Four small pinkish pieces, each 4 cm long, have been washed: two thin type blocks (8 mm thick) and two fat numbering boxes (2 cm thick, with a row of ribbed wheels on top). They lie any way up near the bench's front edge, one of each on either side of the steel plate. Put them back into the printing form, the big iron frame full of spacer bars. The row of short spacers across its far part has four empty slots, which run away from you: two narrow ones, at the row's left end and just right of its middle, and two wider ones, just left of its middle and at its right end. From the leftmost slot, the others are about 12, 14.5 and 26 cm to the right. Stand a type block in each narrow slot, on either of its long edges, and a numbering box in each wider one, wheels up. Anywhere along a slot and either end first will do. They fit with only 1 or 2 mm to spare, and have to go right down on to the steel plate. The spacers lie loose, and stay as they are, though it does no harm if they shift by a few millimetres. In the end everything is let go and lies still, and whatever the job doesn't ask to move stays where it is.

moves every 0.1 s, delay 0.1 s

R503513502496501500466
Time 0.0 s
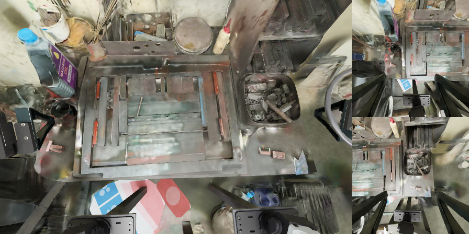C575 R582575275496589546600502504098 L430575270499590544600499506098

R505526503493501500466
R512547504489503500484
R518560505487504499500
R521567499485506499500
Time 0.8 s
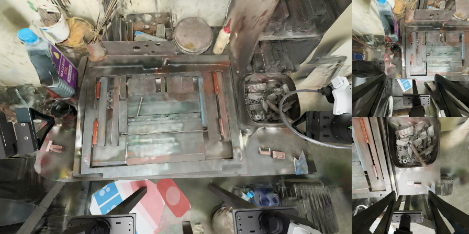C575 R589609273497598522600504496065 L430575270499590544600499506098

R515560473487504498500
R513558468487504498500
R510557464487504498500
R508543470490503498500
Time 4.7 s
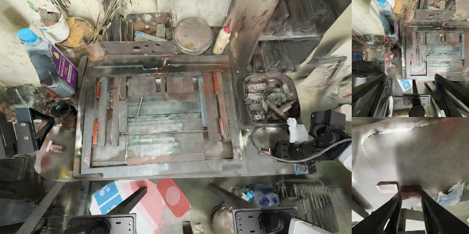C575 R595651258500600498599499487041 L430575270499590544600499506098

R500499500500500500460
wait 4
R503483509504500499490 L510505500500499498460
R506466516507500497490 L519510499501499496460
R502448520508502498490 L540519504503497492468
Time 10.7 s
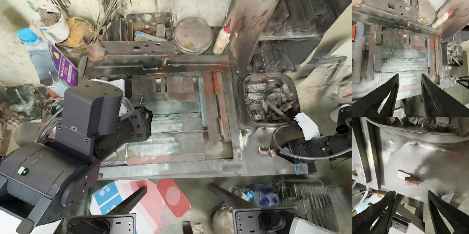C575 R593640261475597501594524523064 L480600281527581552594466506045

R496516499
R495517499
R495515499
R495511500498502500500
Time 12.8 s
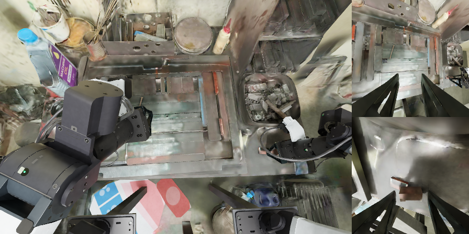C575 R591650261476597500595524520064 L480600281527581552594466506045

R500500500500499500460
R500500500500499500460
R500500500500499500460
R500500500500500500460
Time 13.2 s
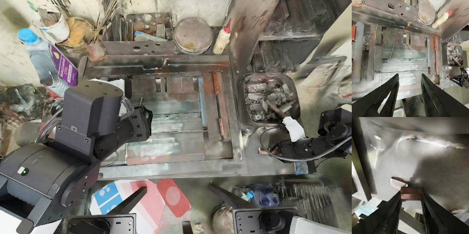C575 R591651261476597500595524520041 L480600281527581552594466506045

R500500500500500500460
R500500500500500500460
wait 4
R504483507503500498490 L506512501500498502500
R509467515507500496490 L513523503500497504500
R504447519506502498490 L533535509505491506500
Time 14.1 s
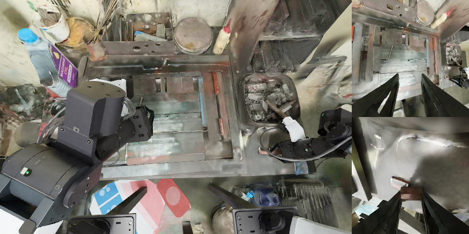C575 R591650260476597499595524520041 L482600281528580553594465504045

R499433522506504499490 L548544516509485507500
R475448527497511507490 L556547510512480505500
R454467533489519515490 L552545503514476503500
R434482537482526522490 L549535492518475497500
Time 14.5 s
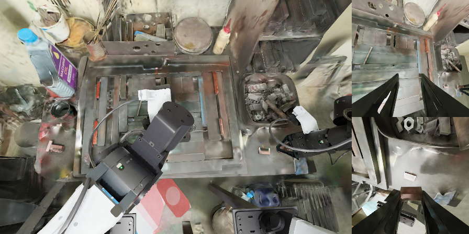C575 R587634264473596495595527517041 L505610284525572565594465504045

R424487536477532526490 L548529485521474493500
R419485538475536527490 L539523479521476490500
R417481539474538528490 L532520478520477488500
R416479539473539528490 L516514492514481492500
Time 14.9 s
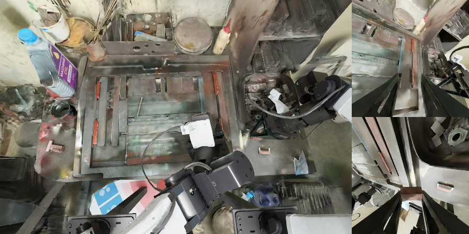C575 R564633274451585480587547485041 L528617277522554581587452508045

R414477539471539529490 L506510505510485495500
R432477534476532525490 L499504514506489498500
R449476527480526521490 L499499515504492499500
R472478518488517514490 L500498512503495500500
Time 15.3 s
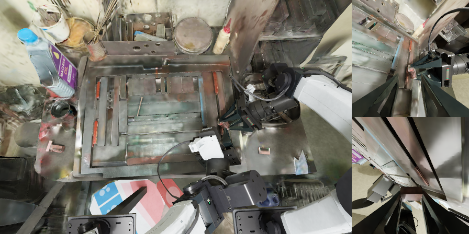C575 R540631282428566479565554447041 L533620274516545588583445513045

R485481514494511510490 L499499510502496501500
R492484511498506507490 L498502509502496501500
R494487510500504506490 L498502509502496501500
R495488510502503505490 L498502509502496501500
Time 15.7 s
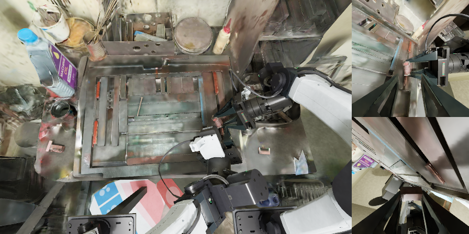C575 R536629284422560481556552435041 L533619275516544588582444513045

R496489510502502504490 L498502508501496502500
R497491508502501504490 L498501507501497501500
R498494505502501502490 L499500504
R499498501 L499500502
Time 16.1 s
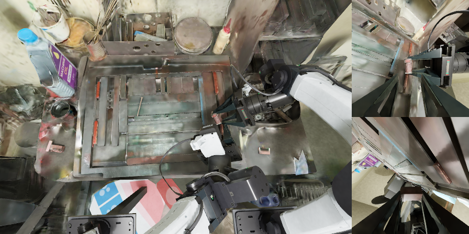C575 R535627286420558484553555435041 L533620277513543589582445515045

hold
hold
hold
hold
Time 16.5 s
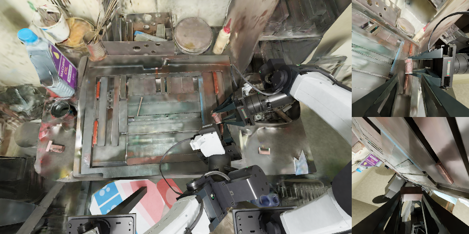C575 R534626286419557484552555435041 L533620277512543589582445515045

hold
hold
R501500498
R501500498
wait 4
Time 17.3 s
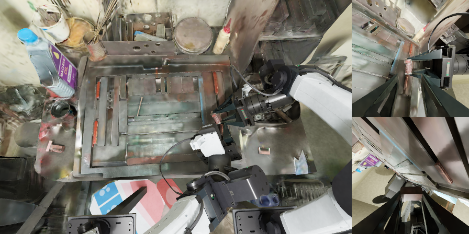C575 R534627286419557484552555435041 L533620277512543589582445515045

hold
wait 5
L500502503
L499504507
L499506512499500500500
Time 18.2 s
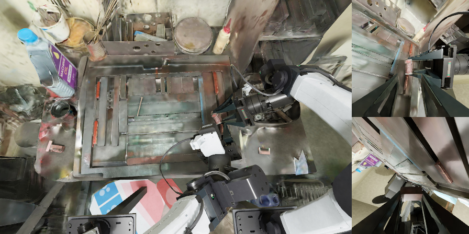C575 R534626286420557484552555435041 L533620278512543590582445515045

L500508513
L502508511
L503506508
L503505507499502502500
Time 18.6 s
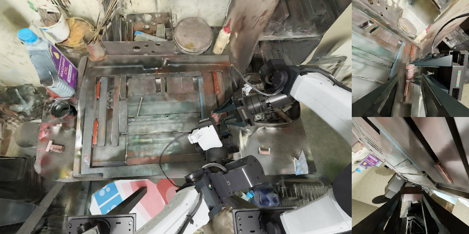C575 R534627286420557484552555435041 L532622282511543590581444518045

L504504507
L504503506
L503503505
L503503505
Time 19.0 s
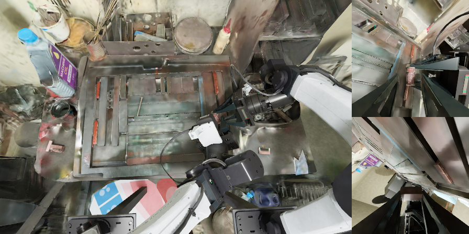C575 R534627286420557484552555435041 L532623284510544589581444518045

L503502504
L502502502499503502500
L503501500499503501500
L502500500
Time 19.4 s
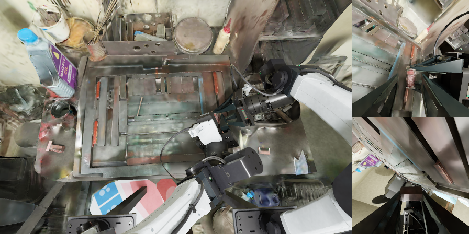C575 R534627286420557484552555435041 L532624286510544589581444518045

L502500500
L502500500
hold
hold
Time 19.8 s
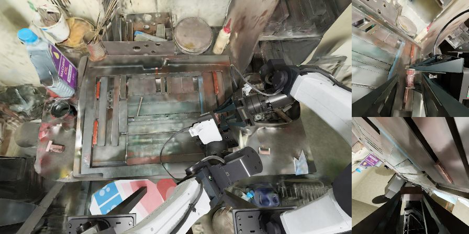C575 R534627286420557484552555435041 L533624286511544589581445517045

hold
hold
hold
hold
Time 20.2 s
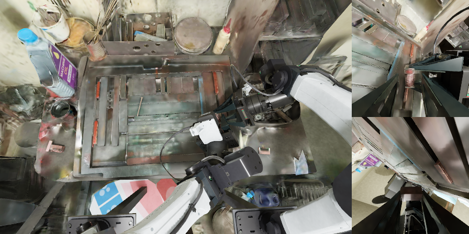C575 R534627286420557484552555435041 L533624286512545589582445516045

L499499500500499500460
L499499500500499500460
L499499500500499500478
L500499500501500500482
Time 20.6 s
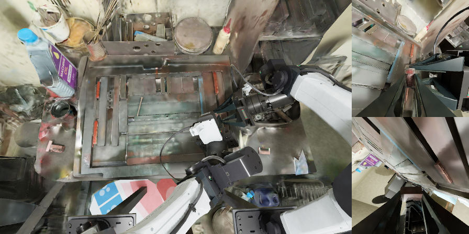C575 R534626286420557484552555435041 L533624286512545589582445517019

L500499500501500500482
L500499500500500500482
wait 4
R500500500500500501516
R500500500500500500516
R499500500500500500514
hold
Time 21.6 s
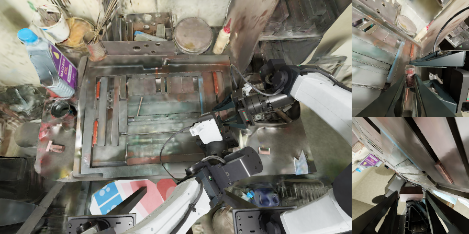C575 R534626286420557484552555435055 L533624286512545589582445517019

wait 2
R500501500
R501500500
R507496501
R513492502
R523480504504499499500 L494500508498500504490
R534471509510498497500 L489501516495501509490
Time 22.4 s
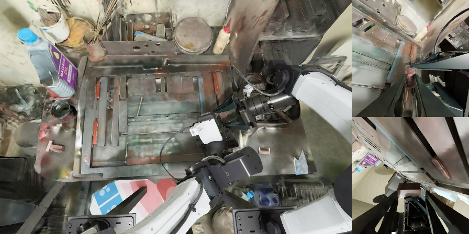C575 R536625284419556482552553433055 L532625286511545588583446517019

R540483494517493490508 L472502536488504518490
R541499477522489482508 L460504550481508525490
R545515460526484472500 L449507553476512526490
R551526453528482465500 L448511548473515523490
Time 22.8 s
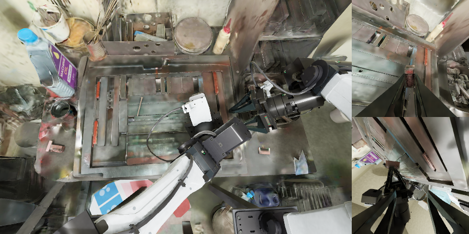C575 R546619281425565488559558444063 L519626298499561579592470525019

R557532454527481460500 L446520534470518519490
R560534457524482458500 L444527526468520515490
R563536461521484456500 L447527518469520509490
R566536462518486454500 L453525515472519504490
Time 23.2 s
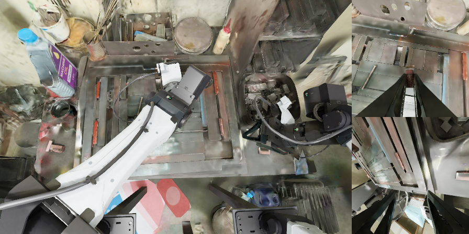C575 R561626267453588506585547475063 L495629311489583555598498521019

R563534467513489456500 L475524514480516501490
R559531471509491459500 L492523515487513498490
R545529483504494470500 L504521512493509498490
R533527491500497479500 L509517507495507498490
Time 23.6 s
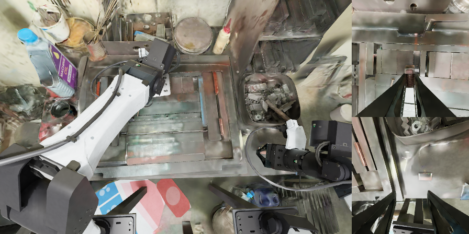C575 R577636258488597523599514492063 L482634317492592538599504511019

R521522496497499487500 L507512503497504499490
R515518496495500492500 L504509501498502499490
R511512496495500495500 L503508500
R509508496496501496500 L503508500
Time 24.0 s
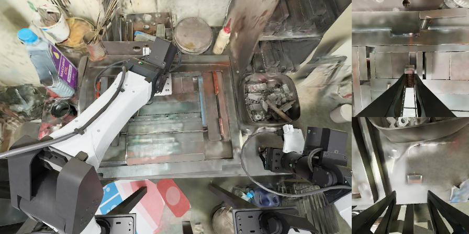C575 R581642258498597525600503495063 L484636318494593537600504506019

R508506496497501496500 L503508500
R507506497497501497500 L503508500
R507505497497501497500 L502507499
R507505497497501497500 L502504499
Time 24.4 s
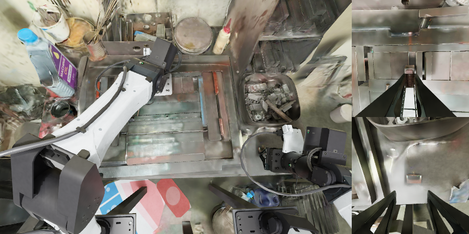C575 R582642257499597524600503495063 L484637318494593536600504506019

R506504497497501497500
R504503498
R502502499
hold
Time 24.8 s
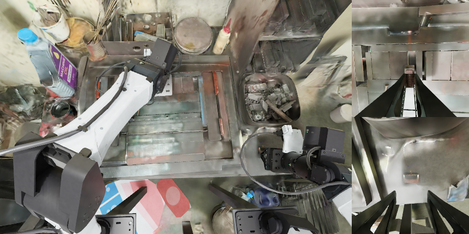C575 R583643257501598522600500495063 L484638318495593536600504506019

hold
hold
hold
R499505501 L500501500
R499509503 L499501501499499499490
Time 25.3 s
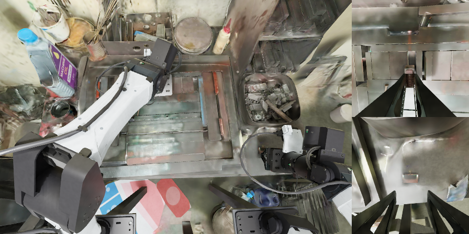C575 R584644257502598522600499494063 L484638318495593536600504506019

R498517504 L500503501
R497520504 L499504502
R497517502 L498504501
R497514501 L498505501
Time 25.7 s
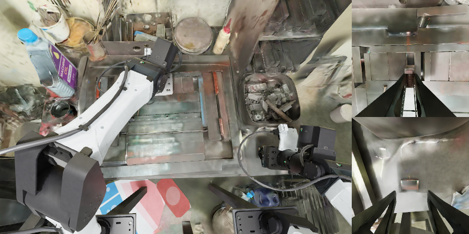C575 R584649259502597523600499494063 L485638318496593536600503505019

R498512502 L498506501
R497510501 L497506501
R497507500 L498505501
R497505501 L499503503
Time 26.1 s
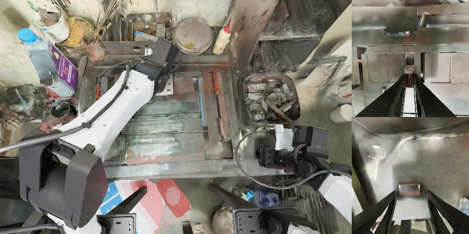C575 R584653259502598522600499494063 L485639319496594535600503505019

R498503501 L499502504
R497502500 L499501504
R497501500 L499500504
R497501500 L499500504
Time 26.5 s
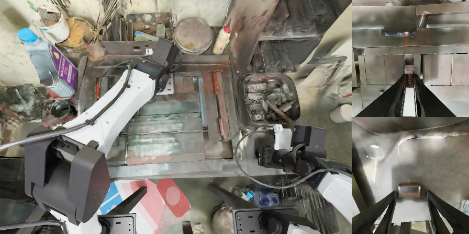C575 R584654259502598522600499494063 L486641320496594535600503505019

R497501500 L498501503
R497501500 L497503502
R497501500 L497503502
R498501499 L497503503
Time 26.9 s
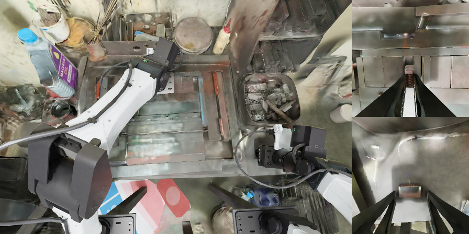C575 R584654260502597522600499494063 L486641321496594535600503505019

R499501499 L497501503
L497500502
L497499502
L497499502
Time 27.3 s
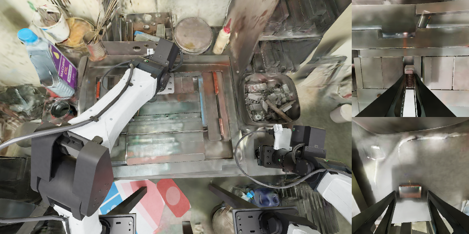C575 R584654260502597522600499494063 L486642321496594534600503505019

L497499502
L497499502
L497499502
L498499501
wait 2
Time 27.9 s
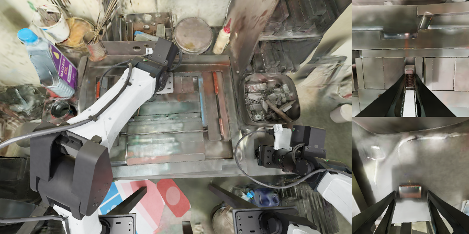C575 R584654260502597522600499494063 L485642321495594534600503506019

hold
R499501499500500501460
R499501499500500501460
R501500499500500500460
R501501498500500500462
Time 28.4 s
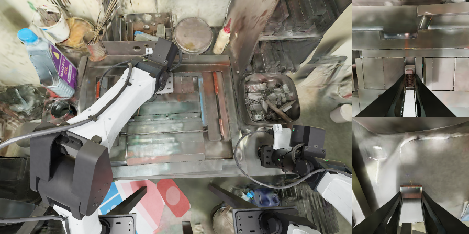C575 R583654260501597522600500494039 L485642321496594534600503506019

R501500498500500500462
R501501498500500500462
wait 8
R502483506504500499490 L500500500500499500514
R504465514507500498490 L500500500500499500510
R501445518510498499490 L500499500500499500508
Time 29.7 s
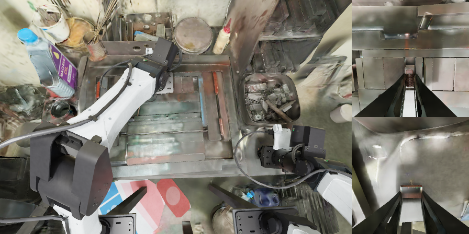C575 R583653258501598521600500494039 L485642321495594535600503506024

R498429527514496500490
R481437540516488506490 L501498500
R465451549517481512490 L501497500
R446462555518473517490 L501477501502500499500
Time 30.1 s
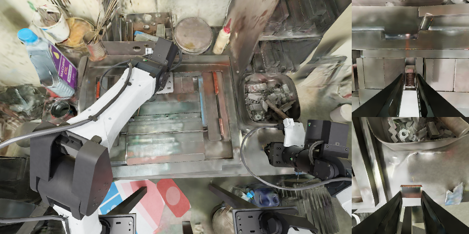C575 R581638264498596528600502499039 L485642321495594535600503507029

R434466557521468521490 L501458501503500498500
R423467556523465523490 L504445493500503493506
R416468551523462525490 L508437487498505488506
R412472542521461525490 L513443469491510478500
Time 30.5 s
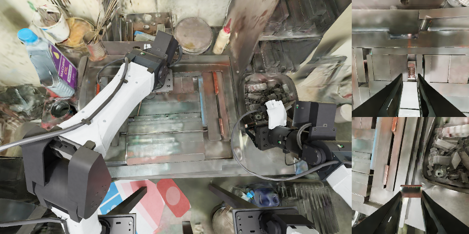C575 R561633280471587540594517530039 L484634319495595531600503507032

R412473536520461525490 L518455452483514470500
R412476527520460526490 L525456443480517462500
R412478522520459526490 L532452440480518457500
R415480515520459526490 L535455449484516458500
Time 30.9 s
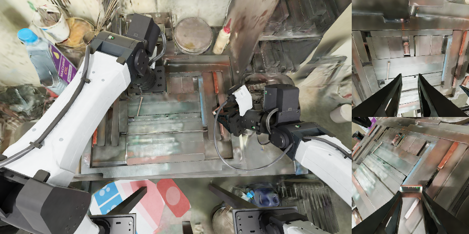C575 R535632292438569537569528566039 L486620307521597515598478502034

R417480511520459525490 L535461457487514462500
R435479506517466522490 L533487474491511471500
R452479502514473518490 L530509487493509480500
R473477501510483513490 L523518494495506487500
